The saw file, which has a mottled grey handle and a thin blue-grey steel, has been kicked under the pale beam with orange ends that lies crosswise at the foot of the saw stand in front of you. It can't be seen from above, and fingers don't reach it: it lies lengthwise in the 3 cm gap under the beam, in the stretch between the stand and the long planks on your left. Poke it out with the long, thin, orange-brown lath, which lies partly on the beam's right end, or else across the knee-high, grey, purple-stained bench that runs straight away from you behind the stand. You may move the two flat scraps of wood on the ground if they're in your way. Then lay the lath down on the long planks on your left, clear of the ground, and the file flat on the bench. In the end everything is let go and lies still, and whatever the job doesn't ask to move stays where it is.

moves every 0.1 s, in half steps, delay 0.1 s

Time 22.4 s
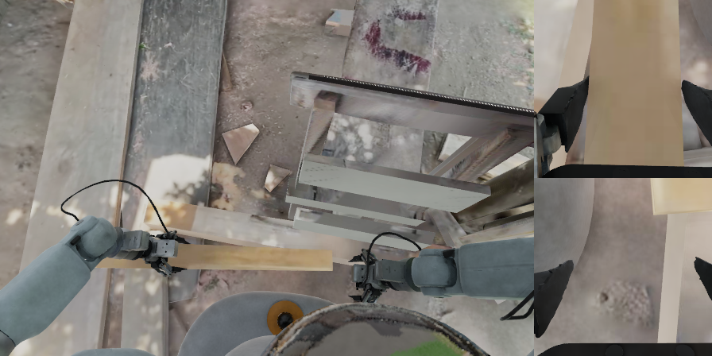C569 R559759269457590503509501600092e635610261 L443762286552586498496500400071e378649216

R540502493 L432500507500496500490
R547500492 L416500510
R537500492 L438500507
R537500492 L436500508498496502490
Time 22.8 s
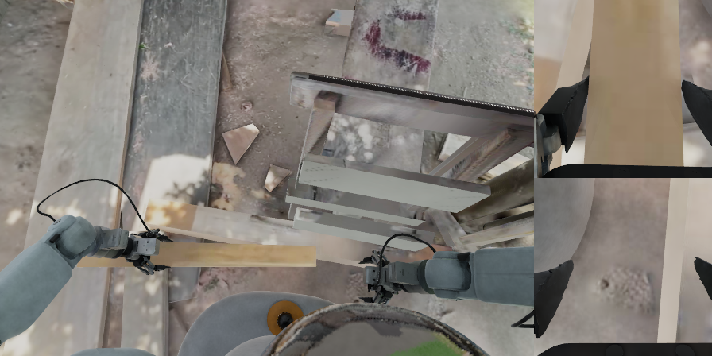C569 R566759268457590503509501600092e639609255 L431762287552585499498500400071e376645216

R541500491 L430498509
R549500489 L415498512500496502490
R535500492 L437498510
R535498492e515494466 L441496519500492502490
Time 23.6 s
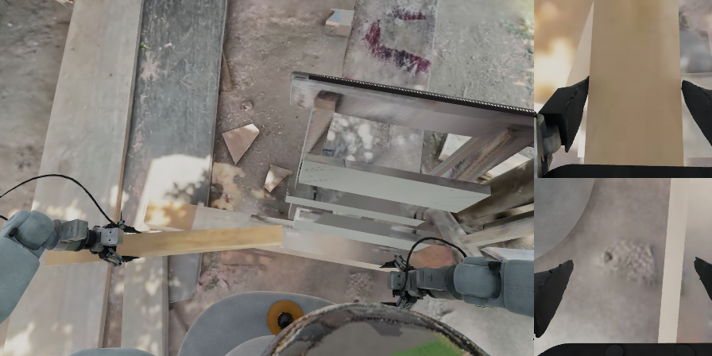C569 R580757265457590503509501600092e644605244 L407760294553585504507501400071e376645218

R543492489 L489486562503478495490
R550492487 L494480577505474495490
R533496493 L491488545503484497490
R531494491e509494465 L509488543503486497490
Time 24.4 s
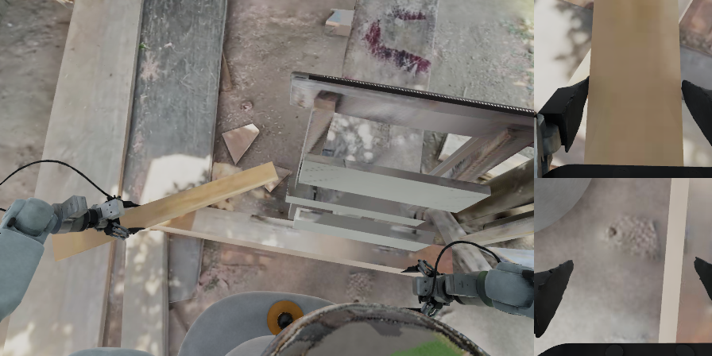C569 R594754262457590503509501600092e647600232 L409756315554582522533503406071e379652220

R536486488 L533484556505480497490
R544486486 L543480564505480495490
R532490489 L531482549503486497490
R534490488 L529484549505486497490
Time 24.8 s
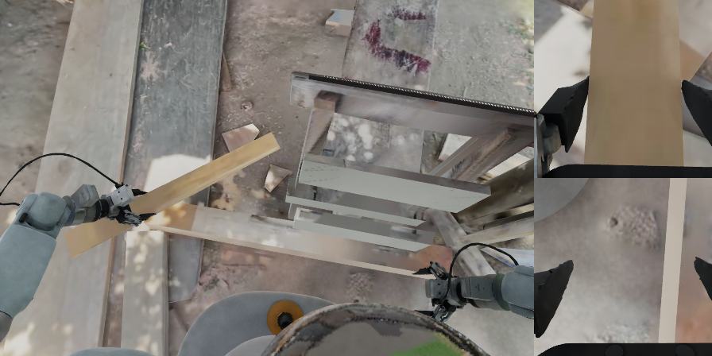C569 R601751260457590503510501600092e647596229 L416753326552580531546504411071e381656220

R538486488 L533486556505482495490
R546484486 L543480566507478492490
R534490488 L529482549505484497490
R523494493 L531484547503486497490
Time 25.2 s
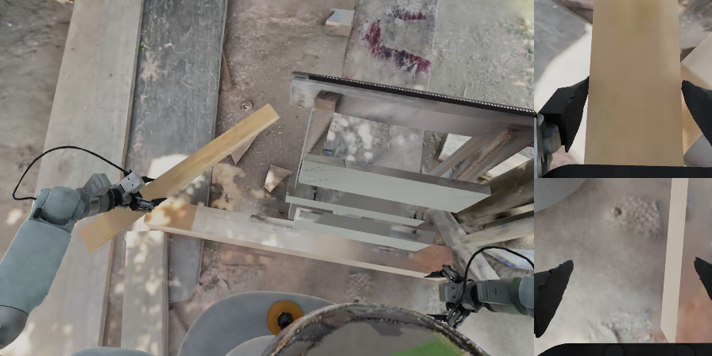C569 R607748258457590503509501600092e646592229 L422751336550577540557505418071e384661221

R517494494 L531482559505482497490
R520494496 L543478566507480494490
R516496497 L532484544503486495490
R508498498 L531484547505486495490
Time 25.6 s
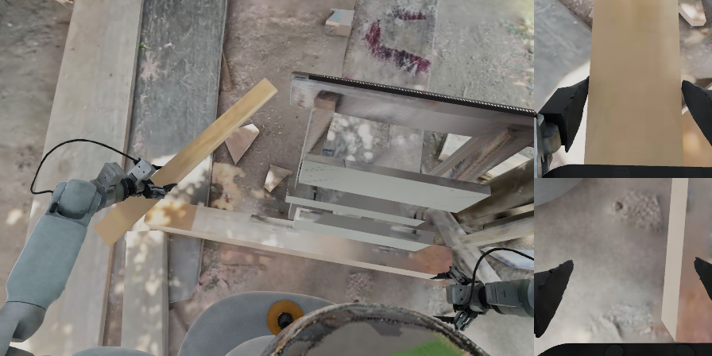C569 R610747257457590503509501600092e645590229 L429749346547575547567505426071e388668223

L531484557505480497490
L543480564505478495490
L531480549505486495490
L529482549505486495490
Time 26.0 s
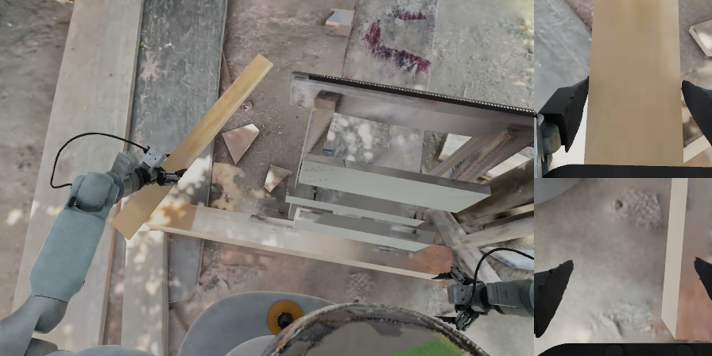C569 R611747257457590503509501600092e645590229 L435746357542572555576505436071e394675226

L528486555503480497490
L541482565505480495490
L533484546505486497490
L529484547505486497490e522516526
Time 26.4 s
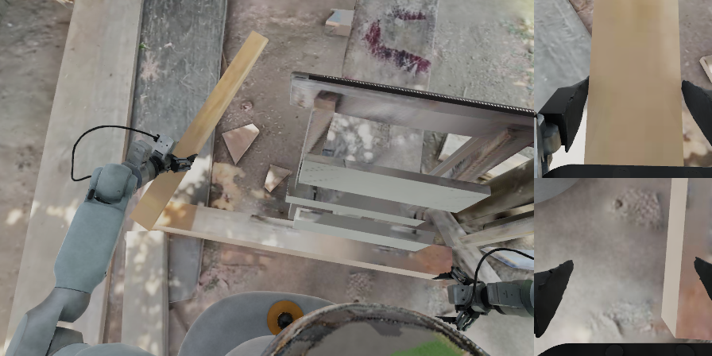C569 R611747256458590503510501600092e645590230 L442744367537569562584503446071e401682230

L530486555503482497490e529520531
L543482564505480495490
L532488544505484497490
L533492540503484497490
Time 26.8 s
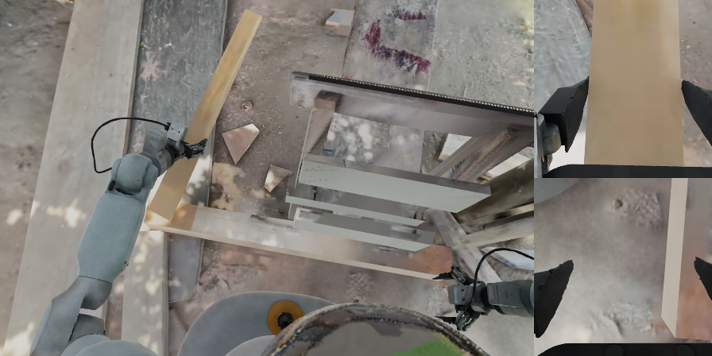C569 R611747256458590503510501600092e645590230 L448741377530567568590502457071e409687236

L535490550503482497490e542518534
L552484560507480494490e550518542
L532490542504486499490
L542498534503488497490
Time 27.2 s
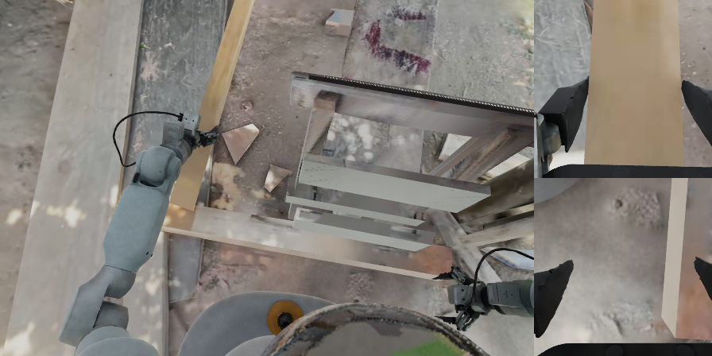C569 R611747256458590503510501600092e645590230 L456740387523564573595501469071e419692242

L545498539506484499490
L563498544505482497490
L544498531503488497490e537506529
L542506526504488499490e528500527
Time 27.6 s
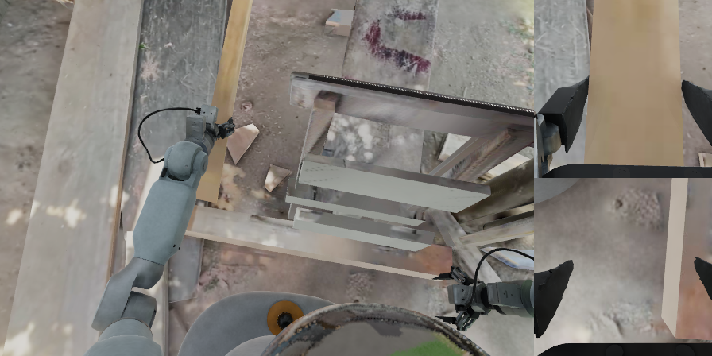C569 R611747256458590503510501600092e645590230 L467740394516562577598500479071e431696247

L544516525505486503490
L573520523504488499490
L553514517504492499490
L531532510502492502490e516496519
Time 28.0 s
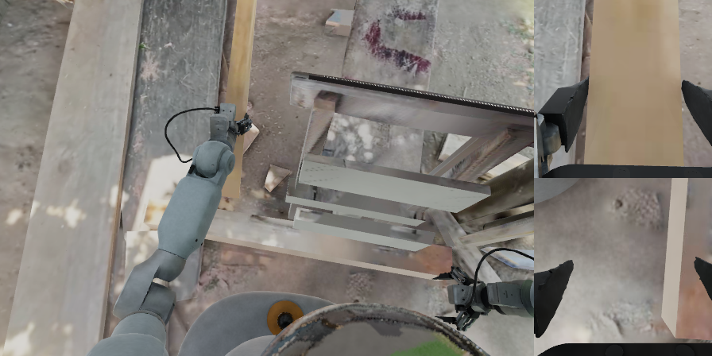C569 R611747256458590503510501600092e645590230 L478743398510559580599500488071e440697251

L524552505502492502490e512496518
L535568501502494502490
L522552499
L509554494
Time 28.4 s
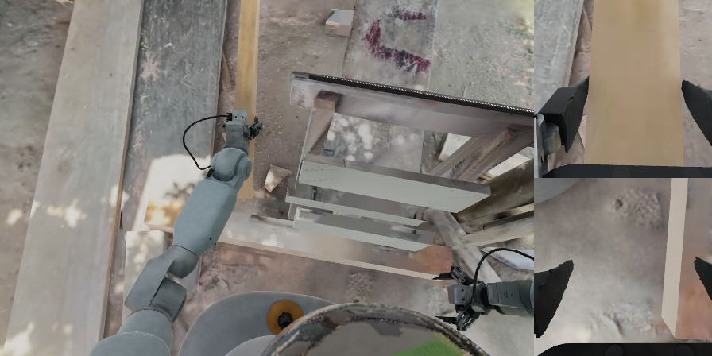C569 R611747256458590503510501600092e645590230 L484752399506558581600500493071e445697254

L496560493e496494511
L499572486e496494511
L496556489
L492544493
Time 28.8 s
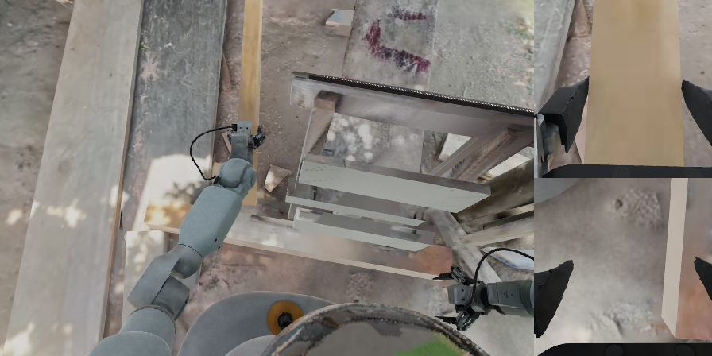C569 R611747256458590503510501600092e645590230 L485764397505558581600500494071e446697255

L499534496
L501534494
L499528496e495494513
L500518498e491492516
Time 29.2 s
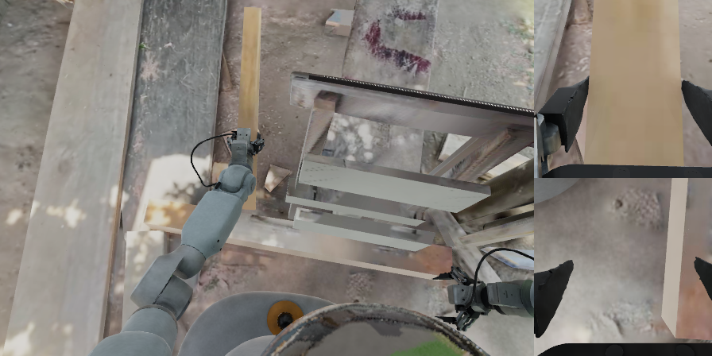C569 R611747256458590503510501600092e645590230 L485772395505558581600499494071e447697255

L494512501
L490512500
L494510499
L500508500
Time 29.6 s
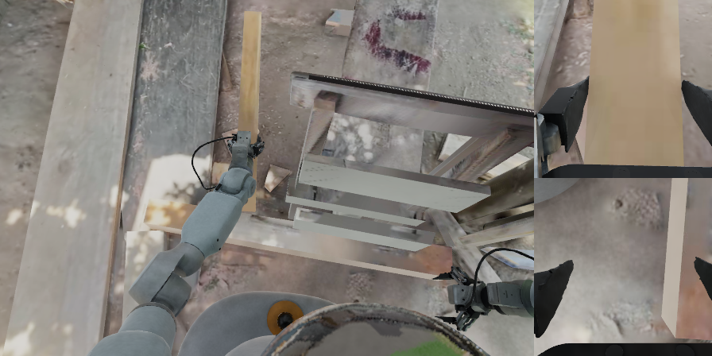C569 R611747256458590503510501600092e645590230 L485775395505558581600500494071e447696257

L502508502e495492513
L500508502e491492514
L494506501
L490504502
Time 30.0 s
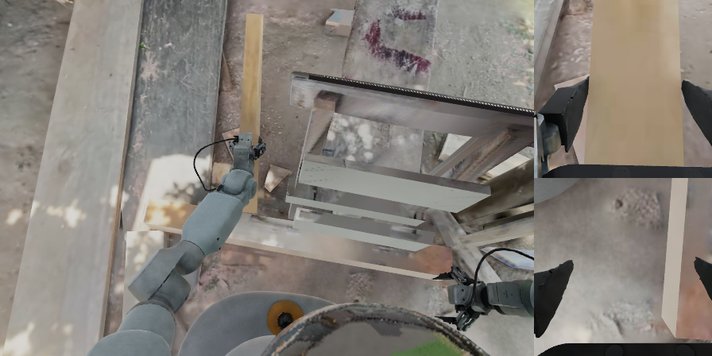C569 R611747256458590503510501600092e645590230 L486777394506558581600499493071e446695259

L492500502
L495498503
L497496503
L497496503
L497496503
L497496503
L497496503
L497498503
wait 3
L498506482
L496512464
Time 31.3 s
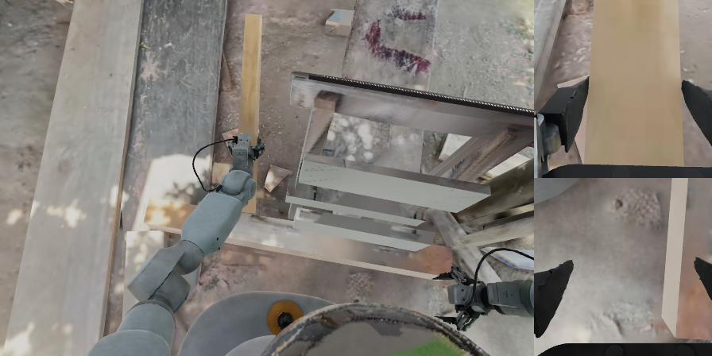C569 R611747256458590503510501600092e645590230 L485777394505557582600500494071e446695258

L497518449498498500490
L499514449
L505522464490500500490
L503536475484500499490e491494508
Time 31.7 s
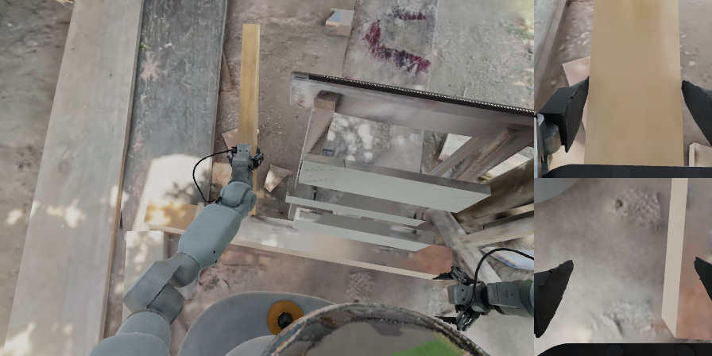C569 R611747256458590503510501600092e645590230 L484781385504559580600501495071e443697253

L501542485482500500490e499490523
L497546488480502502490
L496548480480500502490
L503544475484500499490
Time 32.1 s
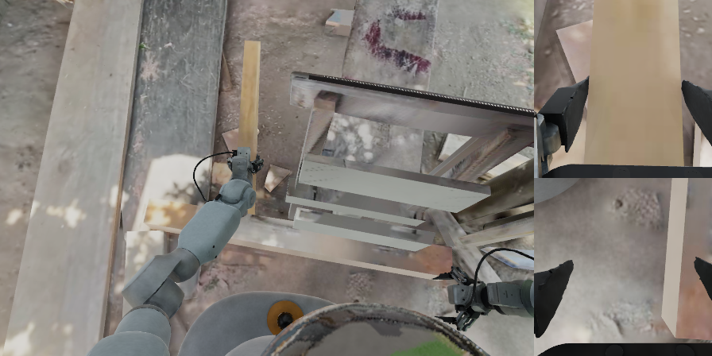C569 R611747256458590503510501600092e645590230 L484789382504569572600501494071e443696255

L503540467485500499490
L500536461486500501490
L500530455488500501490
L502524453490500500490
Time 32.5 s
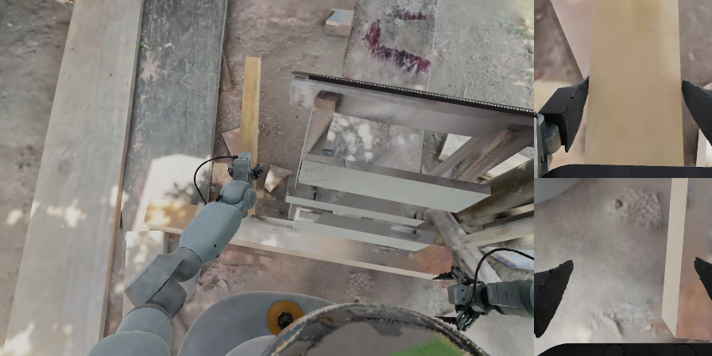C569 R611747256458590503510501600092e645590230 L484796375503576565600501494071e444696255

L498518453494500499490e476502483
L497512460496500499490e474500485
L500508469
L505506474496500499490
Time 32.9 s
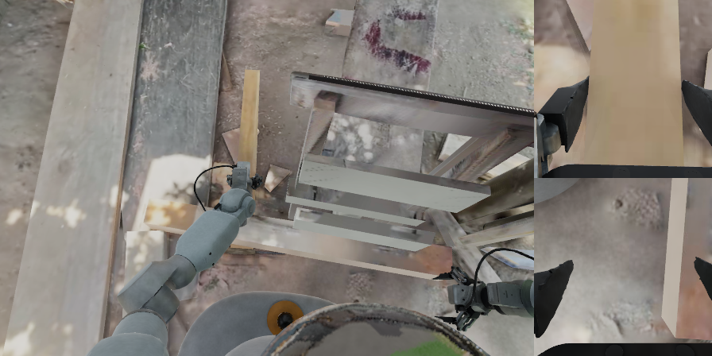C569 R611747256458590503510501600092e645590230 L483800367503579561600500494071e440697252

L503506477
L498506480
L498506482
L499504484498500500490
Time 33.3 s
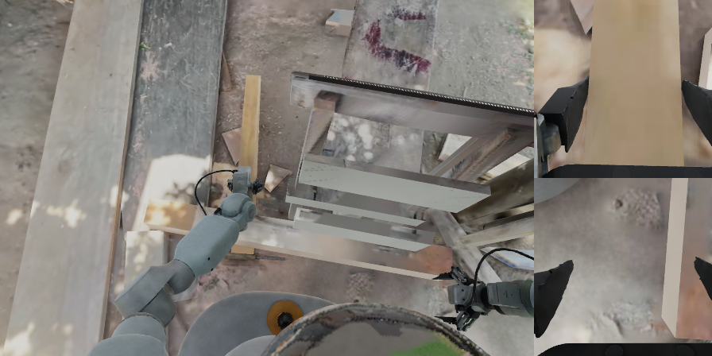C569 R611747256458590503510501600092e645590230 L483801363503580560600500494071e439697249

L499502486
L499502488
L499504488e488496503
L500504492e489496506
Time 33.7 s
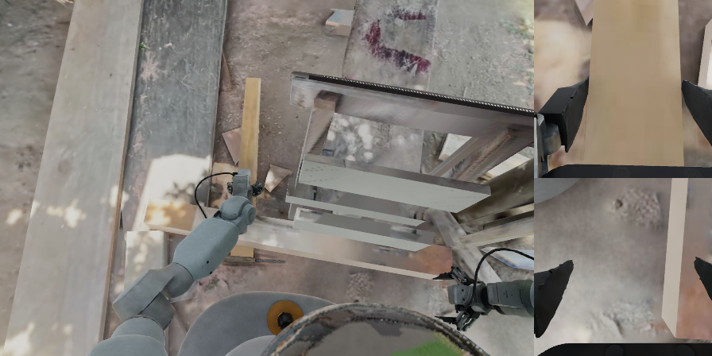C569 R611747256458590503510501600092e645590230 L483801360503580559600500494071e438698248

hold
hold
hold
hold
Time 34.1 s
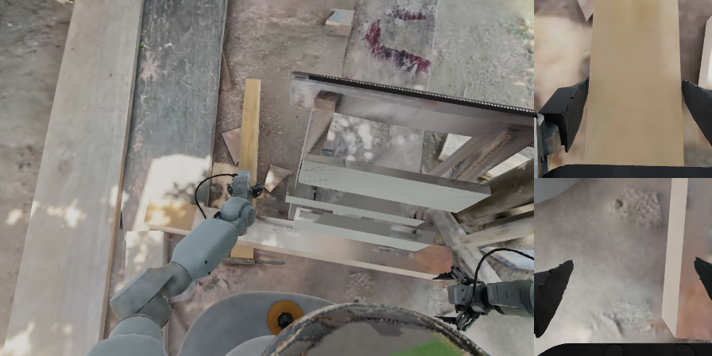C569 R611747256458590503510501600092e645590230 L483802360503580559600500494071e437697249

L502494528
L502488557502500500490
L504478577508500498490
L503478571508500500490
L500468566513500501490
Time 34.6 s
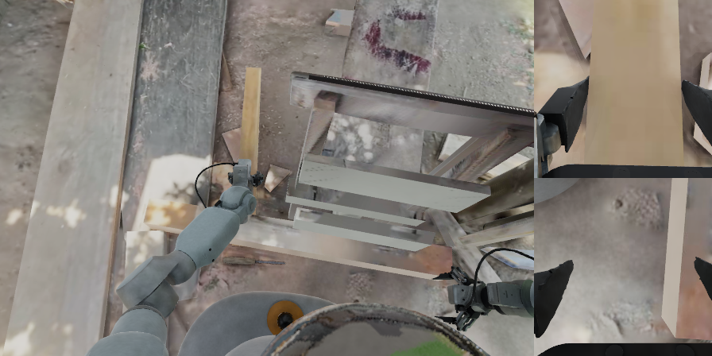C569 R611747256458590503510501600092e645590230 L484798371504578562600500494071e440695255

L505452569520500500490
L505434550528500498490
L505424532530502498490
L504432538526502498490
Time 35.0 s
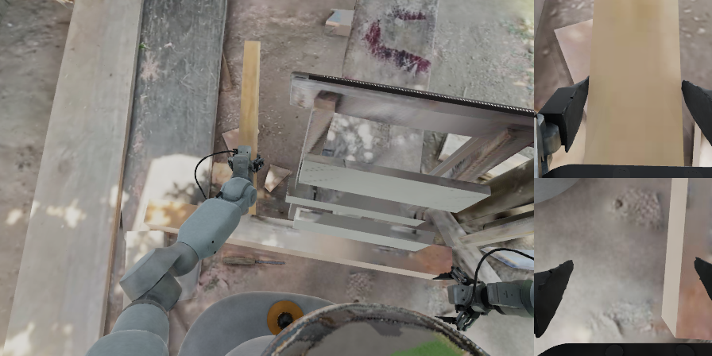C569 R611747256458590503510501600092e645590230 L484787383504567574600500495071e442694259

L506440556520500500490
L507460552512500499490
L508482535
L489456527496500499490
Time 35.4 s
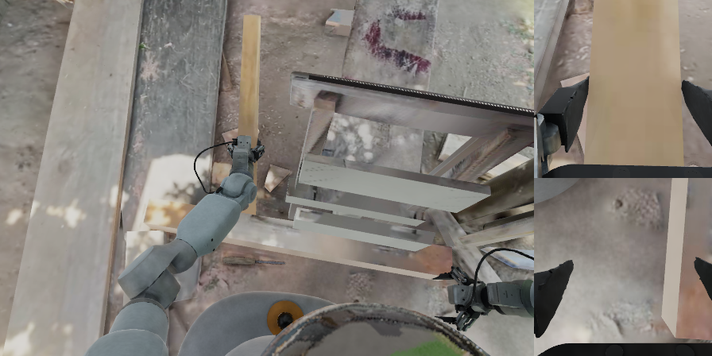C569 R611747256458590503510501600092e645590230 L485776393504557582600500495071e440693260

L476412532492500500490e448476517
L469370548498500498490e441470521
L476366548498502500490
L458390521494500499490
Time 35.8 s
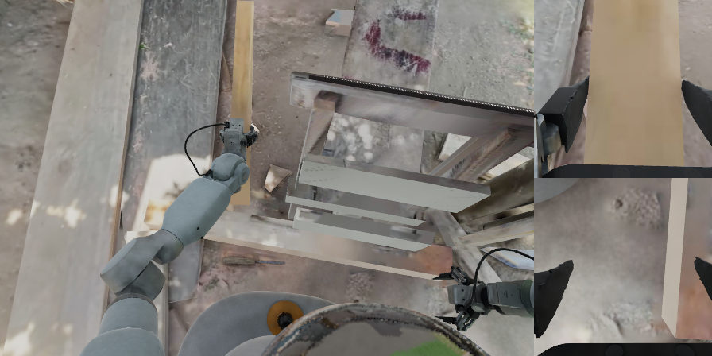C569 R611747256458590503510501600092e645590230 L479761398503562578600501495071e432689263

L429400505491496498490
L417438487492494500490
L432468478494496499490
L443494465489498498490
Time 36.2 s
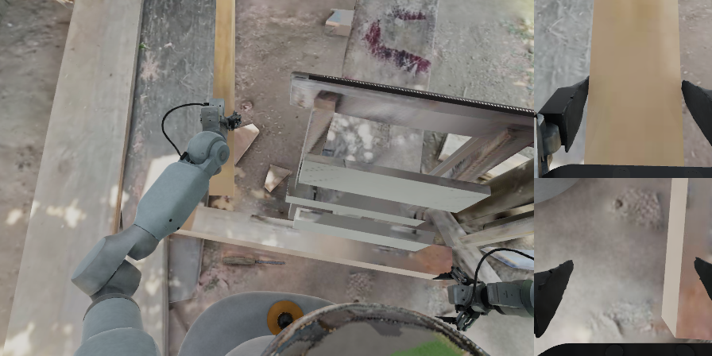C569 R611747256458590503510501600092e645590230 L465745399502566575600500497071e421684263

L454494475494498499490
L451490480496496501490e455474489
L447498471494496499490e446468487
L430496468492496502490
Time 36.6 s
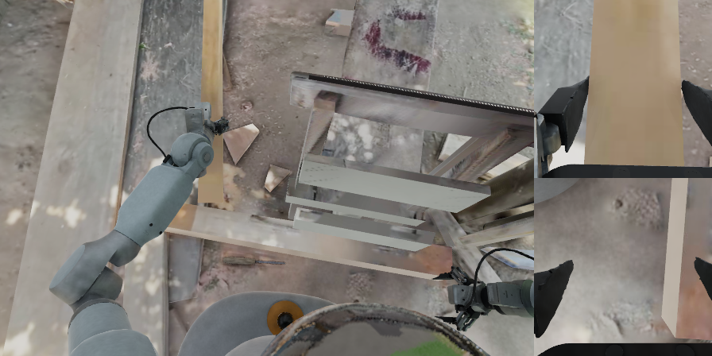C569 R611747256458590503510501600092e645590230 L455744393501571571600499500071e413681259

L452494478
L458500474496498501490
L448504466494498499490e453466482
L431506464492498500490e442456480
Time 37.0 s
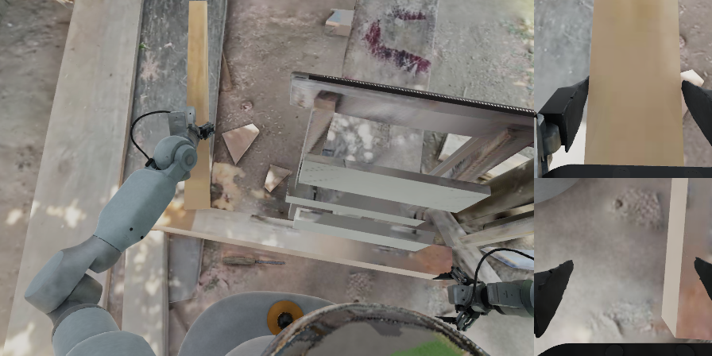C569 R611747256458590503510501600092e645590230 L445744387499574568600499502071e405677255

L446500477
L460502476498500500490
L454510465496500499490
L435510463494498499490e454456477
